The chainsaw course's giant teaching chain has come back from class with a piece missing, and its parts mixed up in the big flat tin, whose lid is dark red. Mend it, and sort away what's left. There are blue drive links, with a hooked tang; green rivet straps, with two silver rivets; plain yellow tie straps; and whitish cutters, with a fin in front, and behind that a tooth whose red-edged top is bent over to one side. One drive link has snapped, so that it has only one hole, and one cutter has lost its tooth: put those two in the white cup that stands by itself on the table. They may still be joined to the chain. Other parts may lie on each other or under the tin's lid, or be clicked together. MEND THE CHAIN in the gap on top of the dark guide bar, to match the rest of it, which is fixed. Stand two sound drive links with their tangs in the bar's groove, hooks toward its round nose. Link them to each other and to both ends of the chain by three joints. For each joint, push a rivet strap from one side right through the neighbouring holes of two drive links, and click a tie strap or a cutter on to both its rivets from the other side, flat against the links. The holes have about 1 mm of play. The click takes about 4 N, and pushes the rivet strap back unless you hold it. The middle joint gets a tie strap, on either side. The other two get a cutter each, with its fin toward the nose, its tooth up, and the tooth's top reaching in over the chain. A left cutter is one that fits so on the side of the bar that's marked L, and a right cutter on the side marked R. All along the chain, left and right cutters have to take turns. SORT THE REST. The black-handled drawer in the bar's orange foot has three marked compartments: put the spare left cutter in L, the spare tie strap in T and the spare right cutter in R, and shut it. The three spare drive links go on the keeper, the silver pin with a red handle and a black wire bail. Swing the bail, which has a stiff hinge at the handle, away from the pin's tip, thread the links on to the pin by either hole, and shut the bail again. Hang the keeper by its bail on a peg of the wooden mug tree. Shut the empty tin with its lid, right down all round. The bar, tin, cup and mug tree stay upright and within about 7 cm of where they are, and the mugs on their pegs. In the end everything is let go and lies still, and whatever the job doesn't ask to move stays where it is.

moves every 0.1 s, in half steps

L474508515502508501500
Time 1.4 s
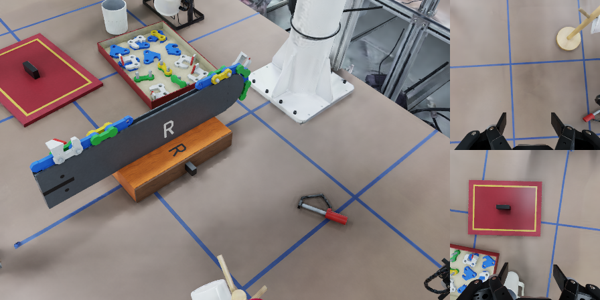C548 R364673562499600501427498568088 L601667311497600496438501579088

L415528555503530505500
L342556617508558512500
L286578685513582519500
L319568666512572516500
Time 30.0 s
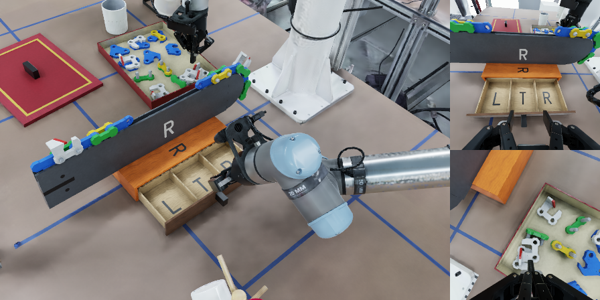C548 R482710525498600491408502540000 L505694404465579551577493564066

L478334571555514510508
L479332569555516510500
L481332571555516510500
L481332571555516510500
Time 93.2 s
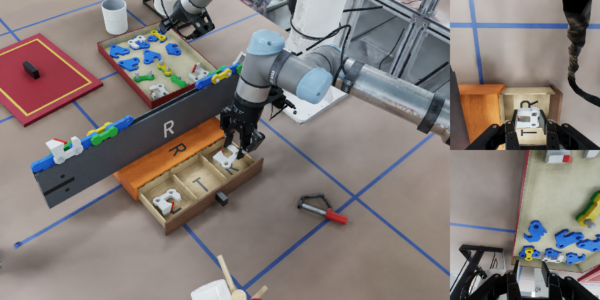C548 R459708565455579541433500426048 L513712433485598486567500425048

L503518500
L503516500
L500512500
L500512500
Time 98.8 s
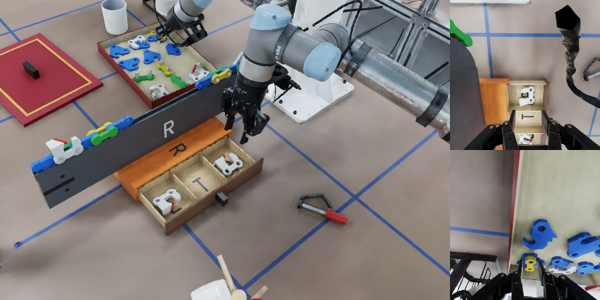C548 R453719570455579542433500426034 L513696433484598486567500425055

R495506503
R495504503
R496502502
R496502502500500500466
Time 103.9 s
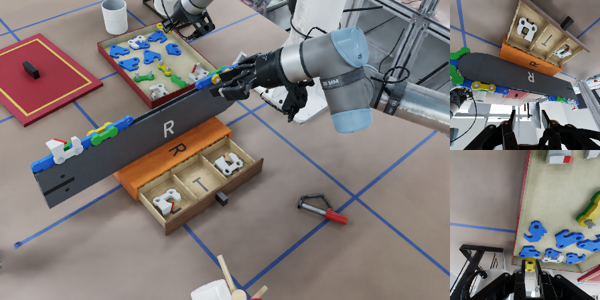C548 R459708565455579542433500426023 L499656436421554528464495407055

L539374489472540566500
L539390489476532558500
L536410489481524547500
L526434491485516535500
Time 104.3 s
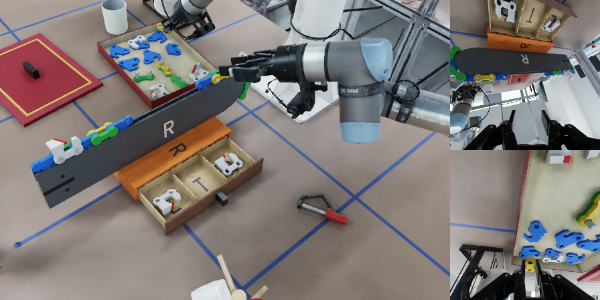C548 R459708565455579542433500426023 L503643435414537535455476414055

L518456495490510523500
L510474495494506513500
L505486497496502507500
L503492497
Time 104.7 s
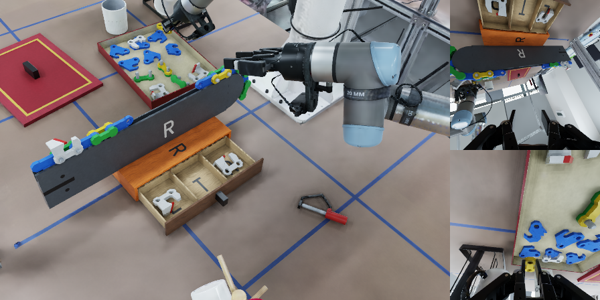C548 R459708565455579542433500426023 L505639435413531537454470417055

L501496498
hold
hold
hold
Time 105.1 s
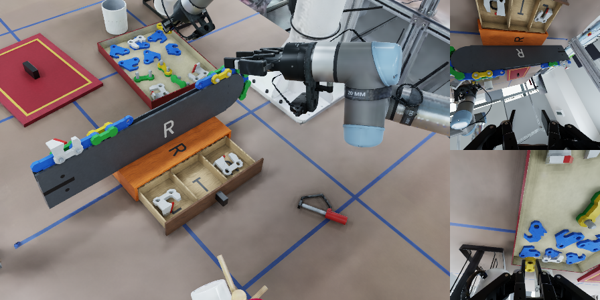C548 R459708565455579542433500426023 L505638434412531537454469417055

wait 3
R502500491497502497490
R513498469488510489490
R529492430474520475490
R546480383459528462490
R561456333444534446490
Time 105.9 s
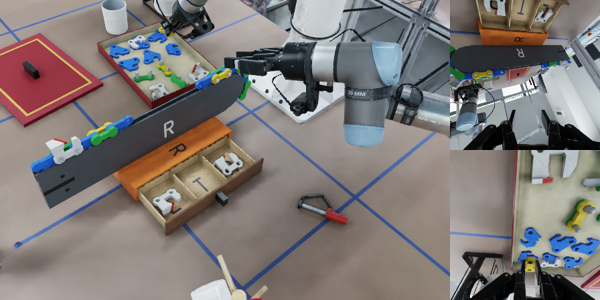C548 R462708558464586537428500431023 L505638435412531537454469417055

R569422290430536434490
R571380260418532426490
R553392308435524441490
R550356305432516441490
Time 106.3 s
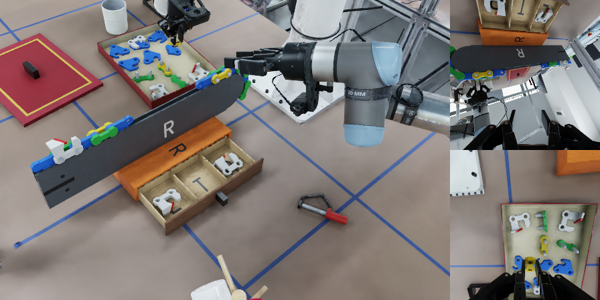C548 R469698532494599513419502442023 L505638435412531537454469417055

R545326314431508442490
R534354357443504456490
R532332363440498456490
R529326382443494461490
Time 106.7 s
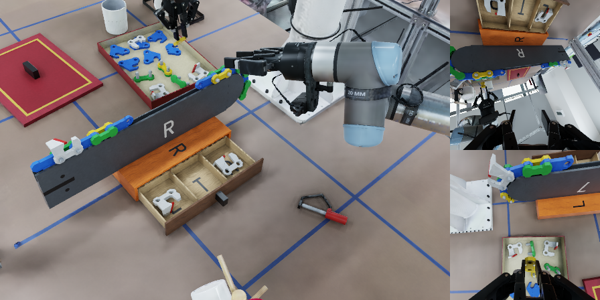C548 R474680513514598487418505443023 L505638435412531537454469417055

R524328399446492464490
R520356425456490472490
R514398451470492482490
R510438474482494490490
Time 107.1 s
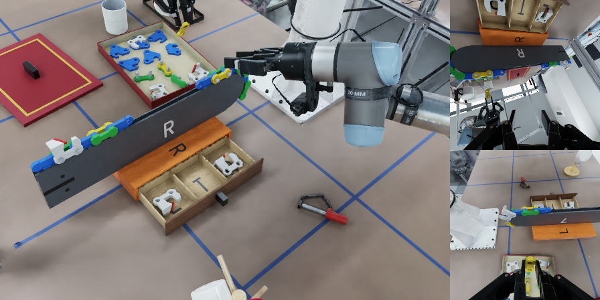C548 R476662503527592470420504440023 L505638435412531537454469417055

R505466486491498495490
R504482493
R503490497
R503492497
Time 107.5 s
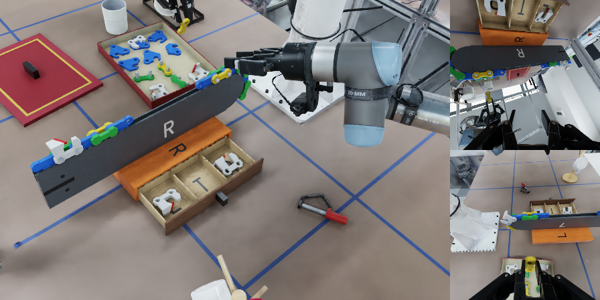C548 R477660502528590468421503439023 L505639435412531537454469417055

R501494498
hold
hold
hold
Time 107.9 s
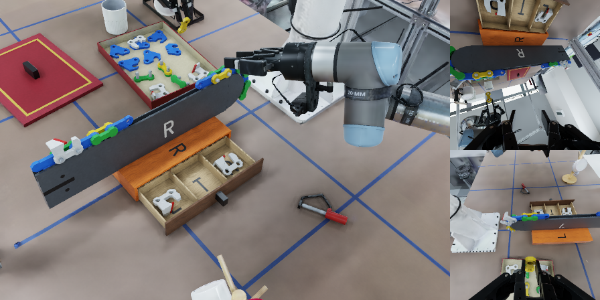C548 R477659502529590467421503439023 L505639435412531537454469417055

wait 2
R501502496498498499490
R506502481495498496490
R510502458490496494490
R517502432484494491490
R522500405476492487490
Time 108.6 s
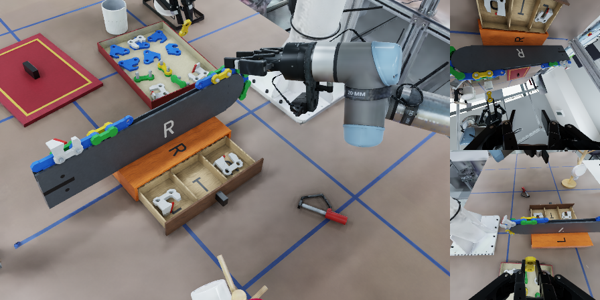C548 R478659498531588464422503438023 L505639435412531537454469417055

R527496383472488483490
R533490364465486480490
R537482351460482479490
R540474344457480476490
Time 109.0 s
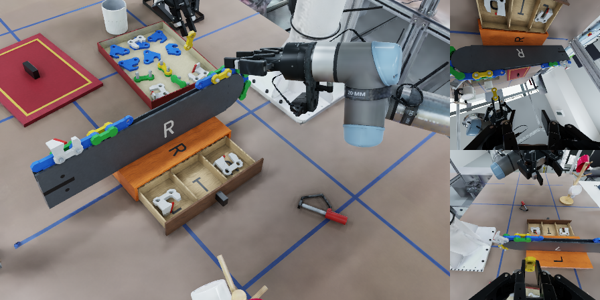C548 R482658482540579455426500433023 L505638435412531537454469417055

R542466343453476475490
R542458345452474476490
R541452353450472475490
R539448364452470476490
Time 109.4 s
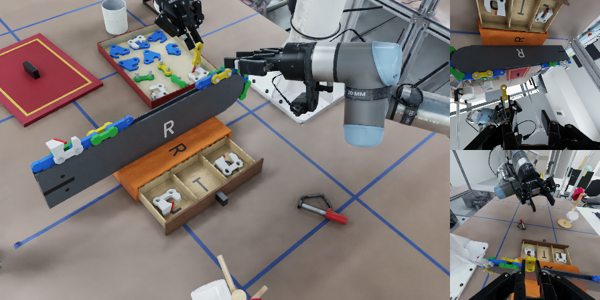C548 R487653463553564445433493426023 L505638435412531537454469417055

R536444377450468478490
R532442393453468481490
R529444409455468482490
R524446423458470484490
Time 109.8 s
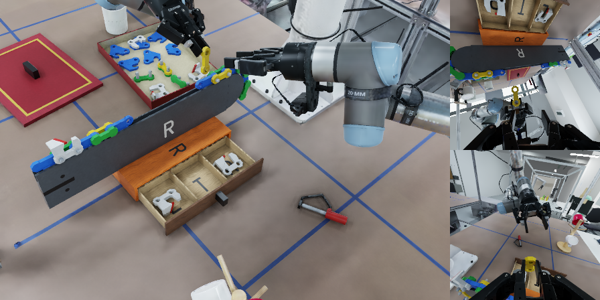C548 R491646449566548442442483421023 L505638435412531537454469417055

R520452438461470487490
R515456449467474490490
R513464461471476491490
R509472471477482493490
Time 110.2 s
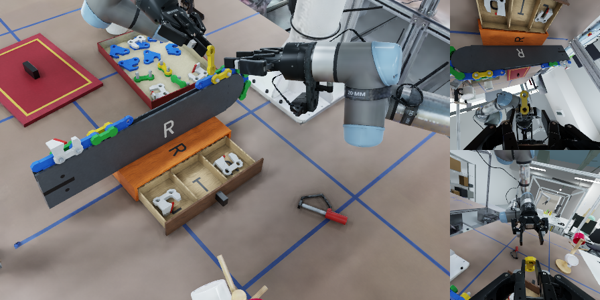C548 R494641443574536443449474418023 L505638435412531537454469417055

R506480481483486496490
R502488489489492498490
R501494493494496498490
R498498496
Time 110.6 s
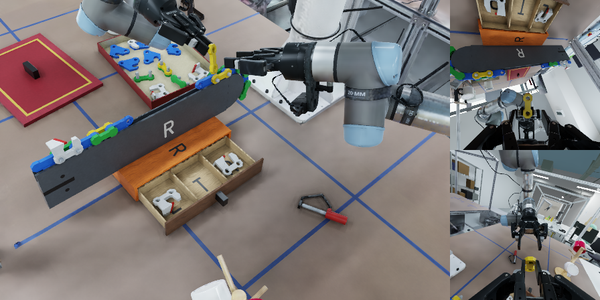C548 R494638441577531445453469417023 L505638435412531537454469417055

hold
hold
hold
hold
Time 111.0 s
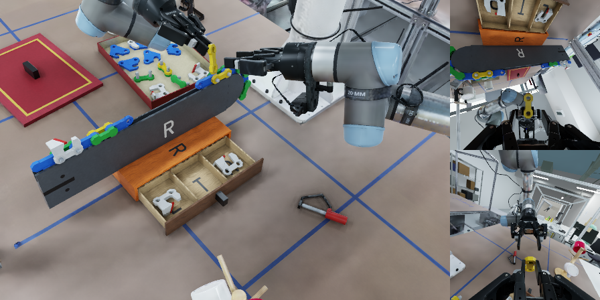C548 R494638441578530445453469417023 L505638435412531537454469417055

hold
hold
hold
L492502501498502499472
L485504502498502499472
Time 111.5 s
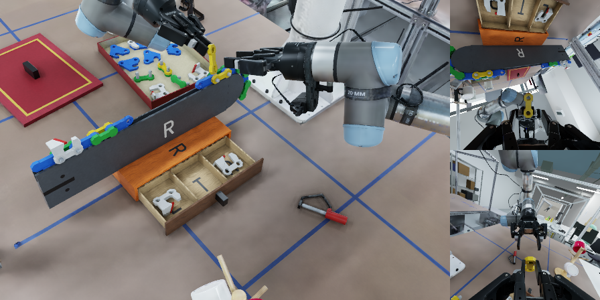C548 R494638441578530445453469417023 L505638435412531537454469417055

L479506506497504497472
L476508506
L478508507498502499485
L479508506
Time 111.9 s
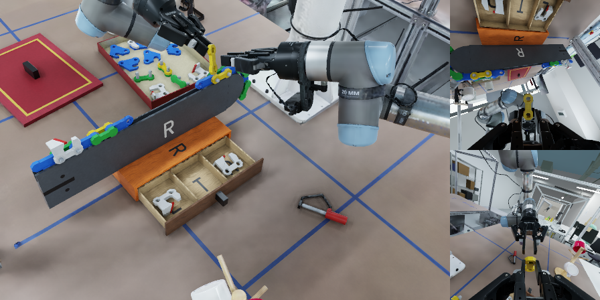C548 R494638441578530445453470417023 L503639435413532538453469418027

L481508507
L482508505
L483508507
L485508505
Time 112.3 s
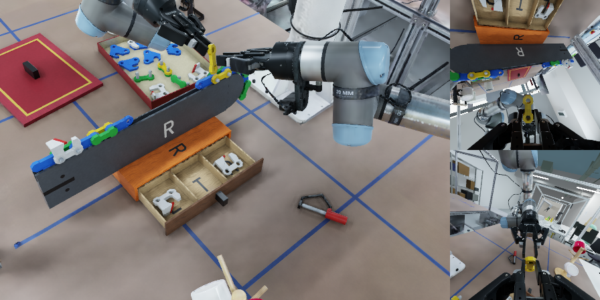C548 R494638441578530445453469417023 L500640436413532538453469418027

L488506505
L489506504
L490506505
L492506503
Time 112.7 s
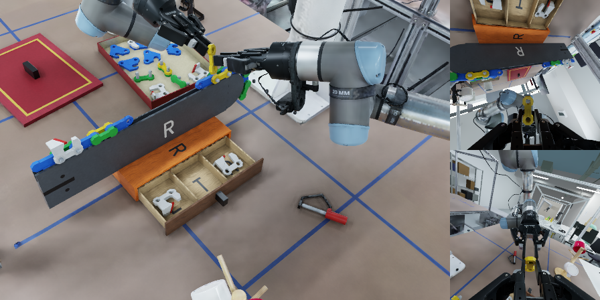C548 R494638441578530445453469417023 L499640437413532538453469418027

L492506503
L492504503
L492504503
L492504503
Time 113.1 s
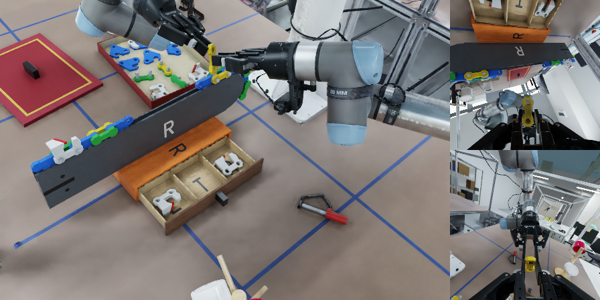C548 R494638441578530445453469417023 L498640437413532538453469418027

L492506503
L492506503
L493506505
L493506505
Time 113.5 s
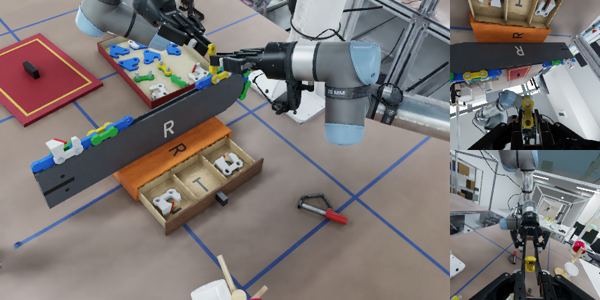C548 R494638441578530445453469417023 L497641437413532538453469418027

L493504505
L493506505
L495504503
L496504502
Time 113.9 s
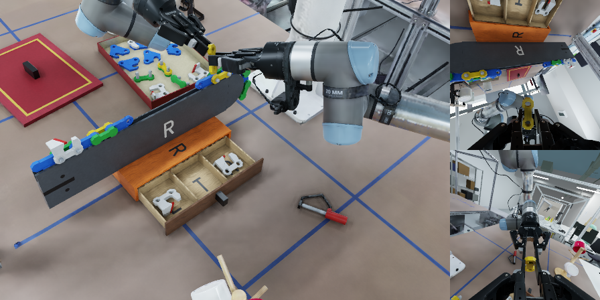C548 R494638441578530445453469417023 L496641438413532538453469418027

L497504503
L499504502498500499473
L499504502498500499473
L500502503498500499473
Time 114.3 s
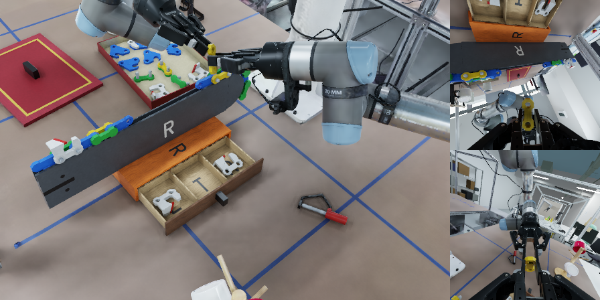C548 R494638441578530445453469417023 L496641438413532538453468418021

L502502501
L500500500500500500485
L500500500500500500485
L500500500500500500485
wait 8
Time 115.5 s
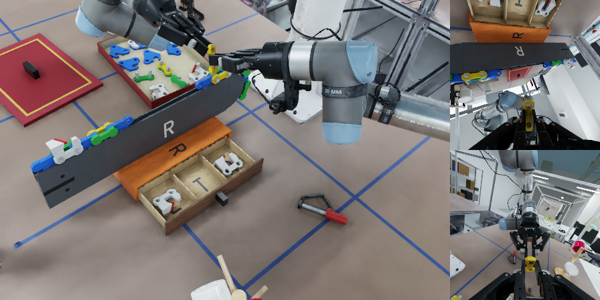C548 R494638441578530445453469417023 L496642438413533538452468418015

R502498501499498502514
R502498501500498500511
R502498501500498500511
R503498500500500500511
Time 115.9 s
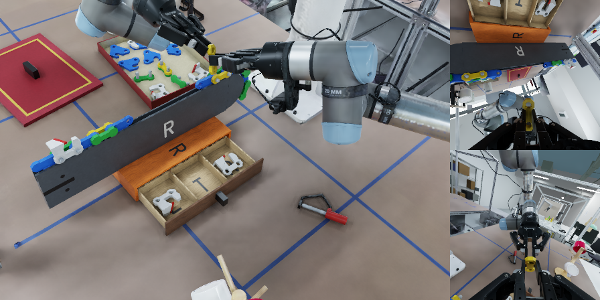C548 R494638441578531445454469417029 L496642438413533538452468418015

R501498498500500500510
hold
hold
hold
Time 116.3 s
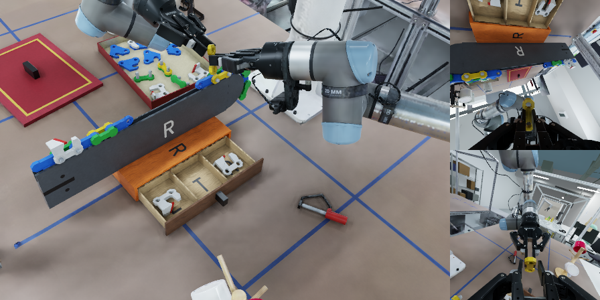C548 R494638441578531445453470417034 L496642438413533538452468418015

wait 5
R493498508
R487496512
R478492516
R473492519
R469490521
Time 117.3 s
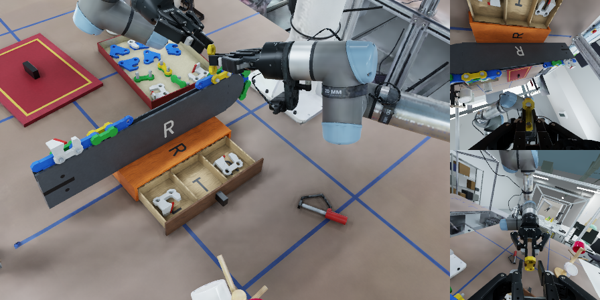C548 R493637442578530445453469417034 L496642438413533538452468418015

R470490522
R473490519
R463472534
R451454550
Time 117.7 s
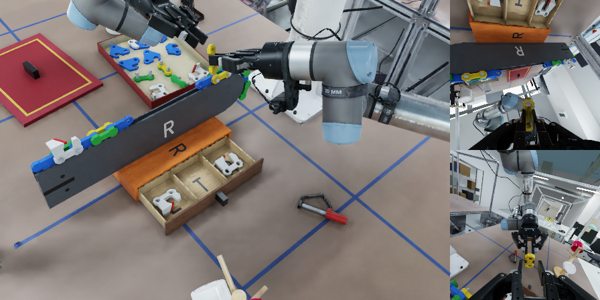C548 R489635445578530445453469417034 L496642438413533538453468418015

R454454547500500500540
R463462539500500500540
R475476526502500501540
R486488517502500501540
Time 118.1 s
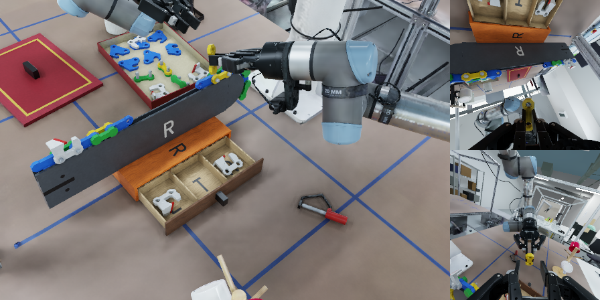C548 R485630449578530445453469417044 L496642438413533538453468418015

R491494511502500501540
R493500505500500500529
R495500503500500500514
R496502502500500500514
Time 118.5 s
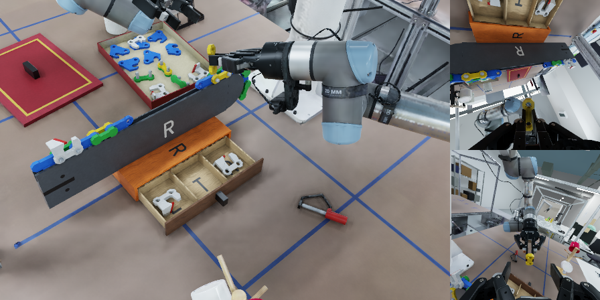C548 R484629450578531445454469417083 L496642438413533538453468418015

R496502502500500500508
R497504500
hold
hold
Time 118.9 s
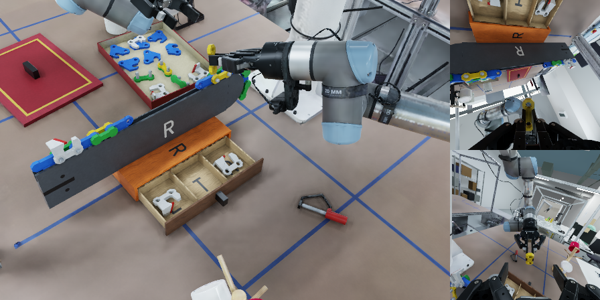C548 R484630450578531445454469417088 L496642438413533538453468418015

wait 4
R500502500
R499510502504504501500
R496526502507510501500
R493544502513516503500
R488566505519522503500
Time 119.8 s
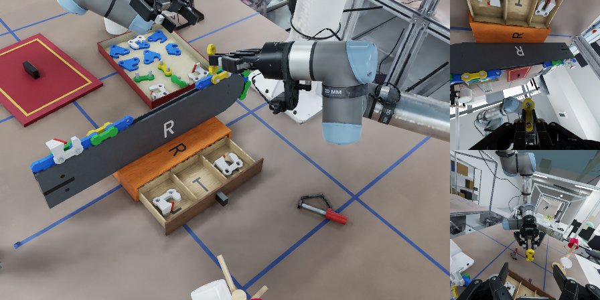C548 R483633450576533443451471418088 L496642438413533538453468418015

R482588511524526505500
R476612519529532509500
R468634531535534515500
R458656545541538520500
